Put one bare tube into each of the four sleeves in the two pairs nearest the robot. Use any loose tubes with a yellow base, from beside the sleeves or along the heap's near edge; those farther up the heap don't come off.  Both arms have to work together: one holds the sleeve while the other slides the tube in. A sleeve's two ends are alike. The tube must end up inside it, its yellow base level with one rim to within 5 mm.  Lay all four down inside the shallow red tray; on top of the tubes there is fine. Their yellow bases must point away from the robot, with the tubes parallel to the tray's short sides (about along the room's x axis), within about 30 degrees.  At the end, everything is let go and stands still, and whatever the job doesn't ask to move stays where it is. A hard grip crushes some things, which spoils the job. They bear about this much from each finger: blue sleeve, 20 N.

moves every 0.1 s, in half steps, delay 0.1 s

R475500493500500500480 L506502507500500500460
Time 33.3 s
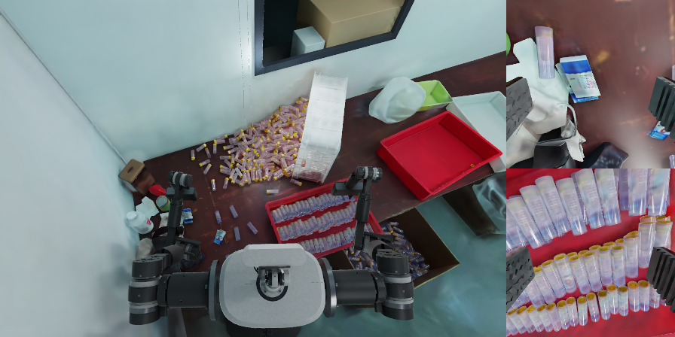C560 R620832397501600502600499502080e629813330 L407835389501600500600499502080e406815322

R454504485502500501480 L514502513500498500460
R417504474502498501492 L519504520502498501467
R393506465503498499500 L523504526502498501485
R377506460504496502500 L528504533502496501494
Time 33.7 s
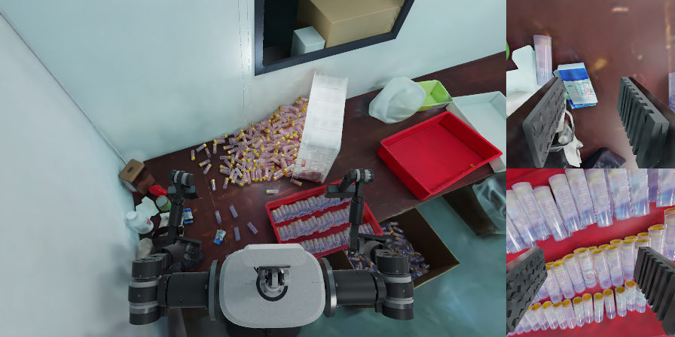C560 R607832393501600503600499502062e622815328 L408836393501600501600499504034e407814323

R374506458504496502500e442512477 L534504540502494501500
R373506460e446508479 L538504542502496501500
R376506459504496502500 L542504546502496501500
R371504459504494502500 L541504548504494502500
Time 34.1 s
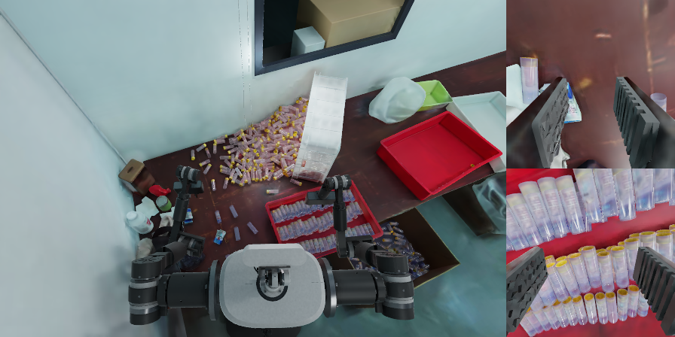C560 R581832384500600506600499503061e609817323 L415837401500600503600499507031e411811328

R372504457 L543504549504494502500
R370504456504496502500 L541506548503496499500
R369506458504496502500e445492485 L541504548503496499500
R368506456502494501500e451488492 L543504549504494502500e505474531
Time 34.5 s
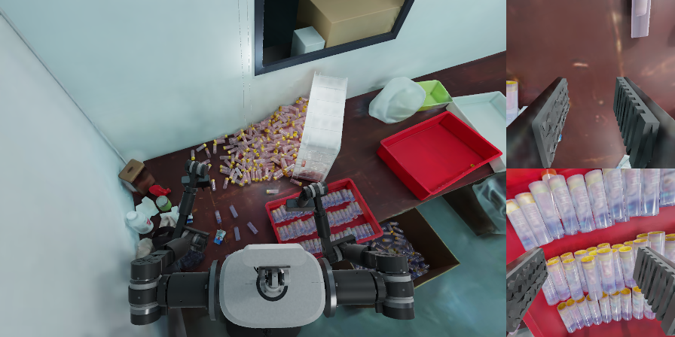C560 R554833375500600509600500504061e593817318 L423839412500600506599499512031e416807333

R377504460504494500500 L543504549504494502500e501472531
R372504457 L537506548
R370504456502496501500e440476496 L536508546502496501500
R370504456e446472506 L528518533
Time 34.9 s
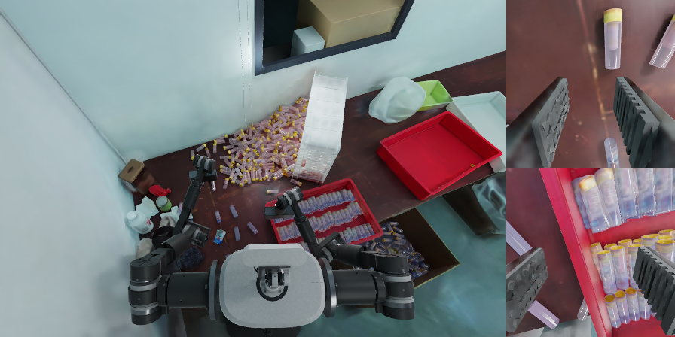C560 R528833366499599511600500506061e580814315 L431840423499600508599499516031e417802339

R375502461504496500500 L519530520501498503500e490490511
R388518465504496502500 L508532511e480498504
R402532469e463478498 L498530504
R448544484e497490516 L498524499
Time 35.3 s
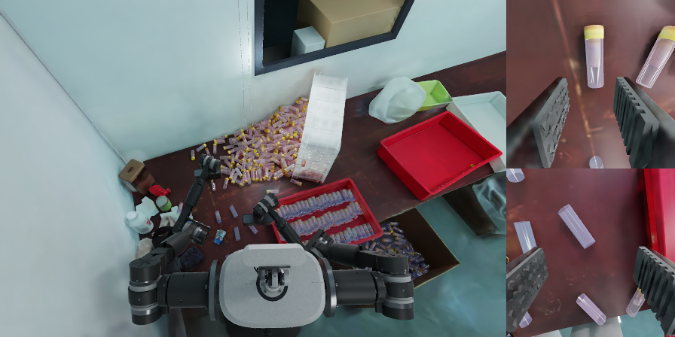C560 R502835358498599514600501508061e568808313 L435846428499600510598500517031e418800341

R489548504 L501518498
R502532505 L503508499
R505514503 L504502497e488498501
R504506502e507500508 Le488498503
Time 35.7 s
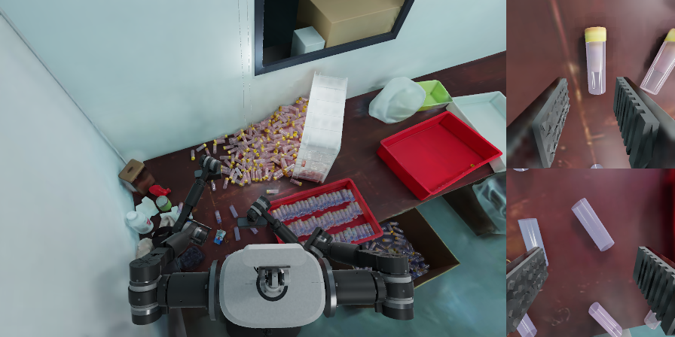C560 R497841357498599514600501508061e568808315 L435848428499600509598500517031e417800341

R504506502
R505506504
R503506504
R502504501
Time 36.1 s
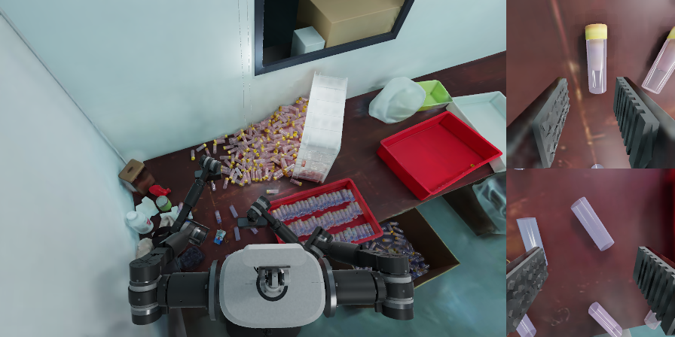C560 R497842357498599514600501508061e569808315 L435849428498600509598500517031e415800341

hold
hold
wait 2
R497514505501484498495 L498512508
R498528510501470498495 L499524515501498498500
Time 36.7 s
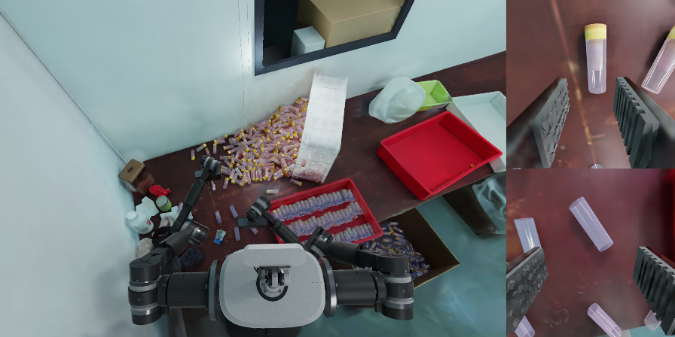C560 R498843357498599514599501511060e570808316 L435849428498600509598500517031e416800341

R500548518500454500492 L499534522498494499500
R500562524502442501492e556500551 L499542526498494499500
R503562526503444499492e554494554 L499538522e491484514
R510558529504446495492 L498534513500496500500e489488510
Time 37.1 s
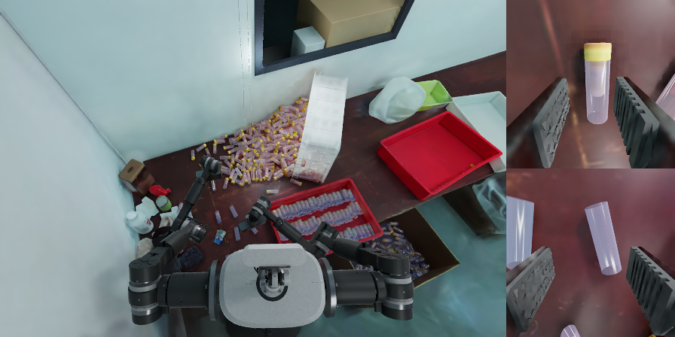C560 R496853360491599512588502547050e577808322 L435857432499600509598499520031e416798343

R504550520501468498492 L497528507
R504540511499488497493 L496524503
R500532504 L499520502
R498528504 L500518500
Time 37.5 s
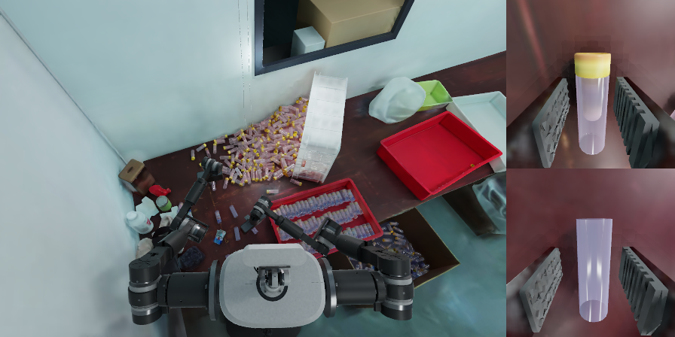C560 R496863364490599511576500565041e582808326 L435863434499600509597499522031e415797344

R500516500500500500495e508496511 L500512500500500500495
R501508498500500500495e511494514 L500506500500500500495e488496503
R503504504503500499492 L500504500500500500492e487494505
R502502501500500500492 L496502500499502502492
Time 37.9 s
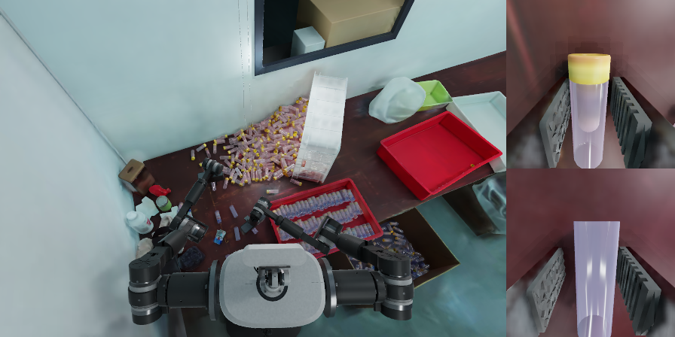C560 R496866364490599511576500565035e583807327 L435865434500600509598498522024e414797344

R500500500500500500492 L497500501500500500492
R500500500500500500492 L500500500500500500493
R500498500500500500493 L500500500500500500495
R500500500500500500494 L500500500500500500495
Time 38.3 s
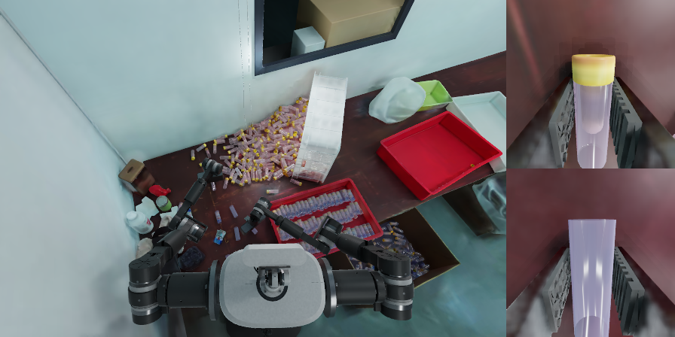C560 R496866364491599511576500565026e583807327 L435865434499600509598499522021e413796345

R500500500500500500495 L500500500500500500506
R500476500500500500495 L503480499
R500452500500500500506 L504460497
R494418508499504506500 L515432496502504496500
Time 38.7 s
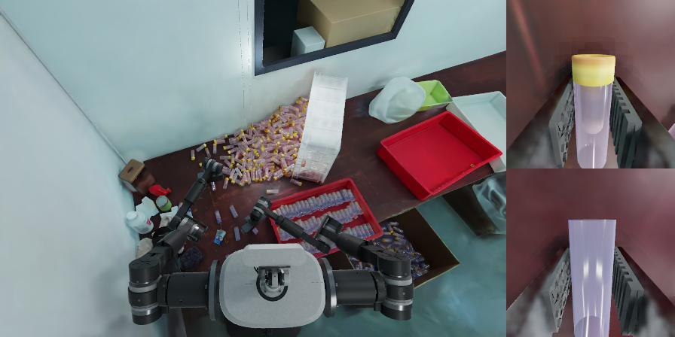C560 R497864364492599511576499565026e583807328 L435863434499600509598499522021e413796344

R492396512496508514500 L526416492502506492500
R483422527492520531500 L559428483507514477500
R474452541487530547500 L585444474511524463500
R480472542483534550500e547532480 L593460467511528459500
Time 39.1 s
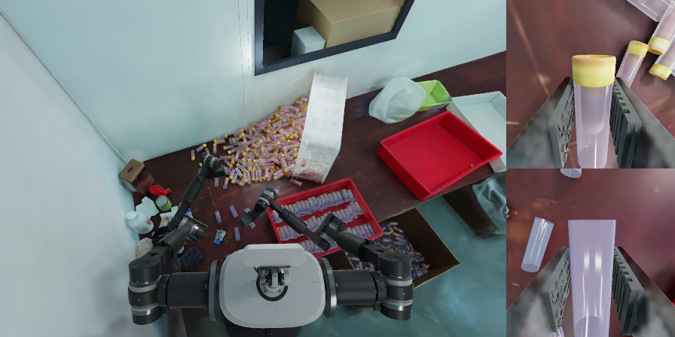C560 R492846368474596508581517556026e584806330 L444846432512599512598486513021e413798343

R486484540481534549500e547536471 L594470465510530456500e491532467
R487486542482534547500 L597470464510530456500e492530470
R484486539481534549500 L590470463511528459500
R480484537483534550500 L592470464510528456500
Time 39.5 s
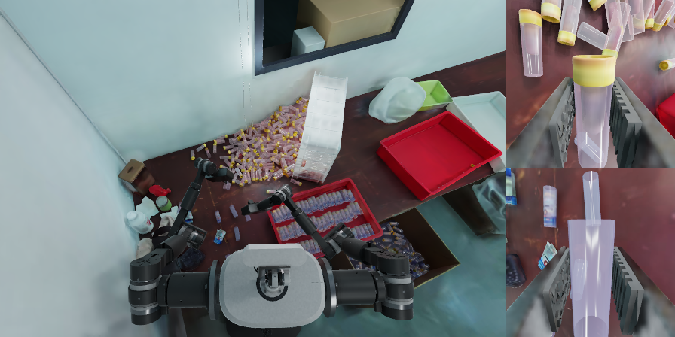C560 R487840377441581506578554531026e592814323 L465839424546588512589455488021e413804337

R480486537481534549500 L592472464510528456500
R482488534483530545500 L582474461507524461500
R485490531485528541500 L570480460506522468500e501514483
R490494522488520530500e503514466 L538492462504512482500e487516481
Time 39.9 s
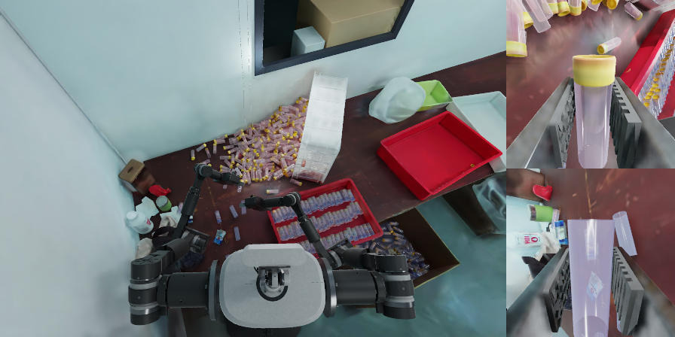C560 R483835385419556516557582507026e593820310 L484833416573569506566433468021e415809331

R492498512491514520500e508508484 L509504462
R497502505496506509500 L500506478
L501502494
hold
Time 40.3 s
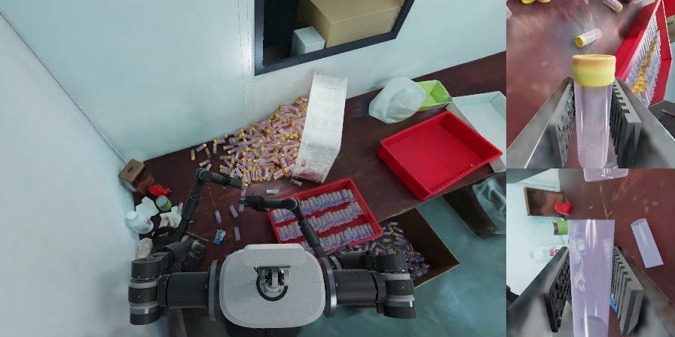C560 R480833388413545520546589498026e593822306 L488832410576564504561429465021e414812328

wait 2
L499494493498502499504
L500488487496504500500
L499490484
L498496481
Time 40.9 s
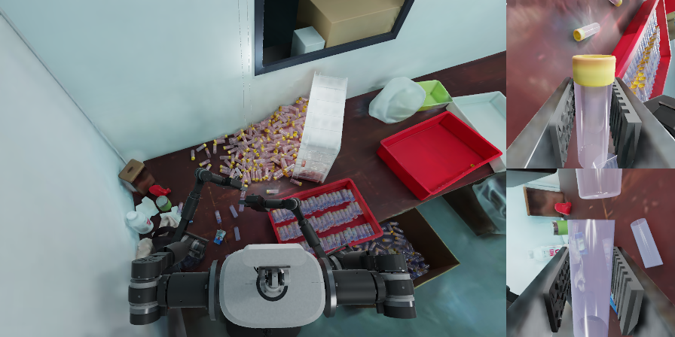C560 R480834388413545520546589498026e593822306 L488831408576565502561429465021e414812328

L500500482e482510487
L500502487498498499500e480506491
L494504490490490502500
L494506490484484501500
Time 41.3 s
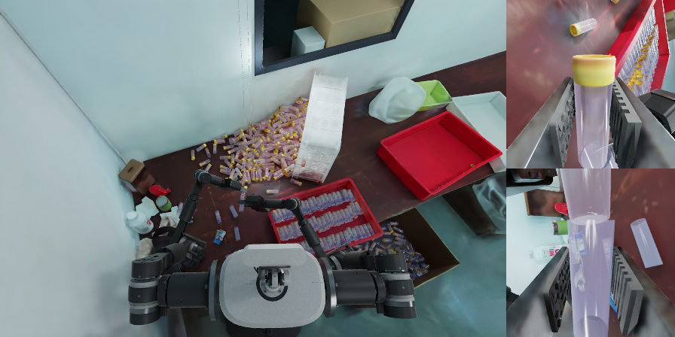C560 R480833387413545519546589498026e593822306 L487831405576565502562428468021e412813326

L496506489482484500500
L493508488478482500500
L493508481479482501500
L494506480484484501500e489512481
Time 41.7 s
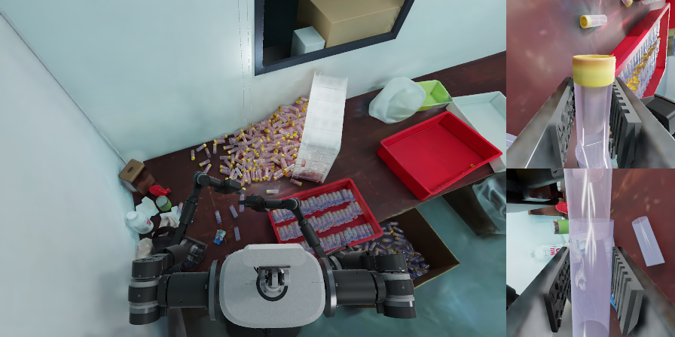C560 R480833387413545519545589497026e593822306 L485832403575566502566426488021e412815323

L497504479491492500500e483510485
L496504480
L498502490
hold
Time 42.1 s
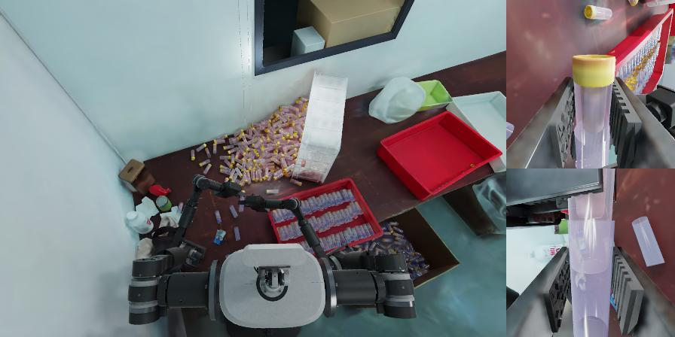C560 R480833387413545519545589497026e593822306 L485833399575566503566425495021e411817320

hold
hold
L501500498500500500514
L500500500500500500511
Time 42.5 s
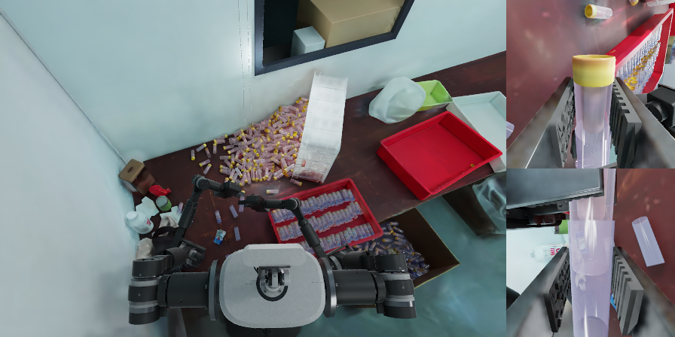C560 R480833387413545519545589497026e593822306 L485833399575566503566425495025e411817320

L501502525
L505502551
L505500555497500501500
L503498550
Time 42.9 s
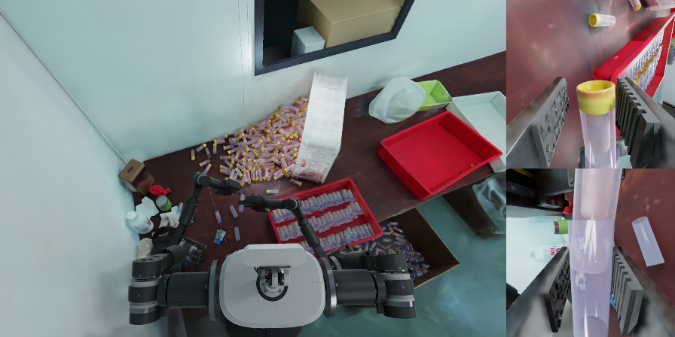C560 R480833387413545519545589497026e593822306 L485834405574567502567426496032e411814324

L502498534500500500477
L501498516500500500477e488486516
L500498487500500500492e483504494
L496500463
